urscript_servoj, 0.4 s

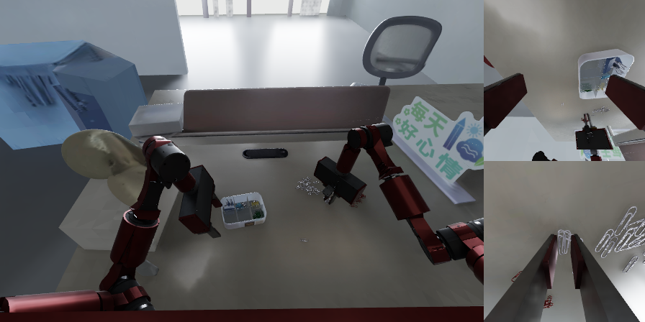R joints 150 -75 -118 -57 33 109 -111, 593 -327 15, 0 1 -100, 81 58 1, 15. L joints -110 -116 128 -108 -10 125 -141, 448 72 127, 0 -34 -94, 100 0 0, 92. Torso joints 554. Base. Head 0 45. Camera 92 -5 717, 71 0 -71, -1 -100 -1
servoj([2.6161, -1.3170, -2.0563, -0.9882, 0.5812, 1.8951, -1.9328]) # right
rq_move(214) # right
servoj([-1.9201, -2.0176, 2.2374, -1.8878, -0.1733, 2.1876, -2.4583]) # left
rq_move(0) # left
set_torso([0.554])
set_base([0.000, 0.000, 0.0000])
set_head([0.0000, 0.7801])

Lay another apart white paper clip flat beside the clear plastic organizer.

servoj([2.6149, -1.3170, -2.0542, -0.9904, 0.5814, 1.8988, -1.9335]) # right
rq_move(252) # right
rq_move(3) # left
set_base([0.000, 0.000, -0.0001])
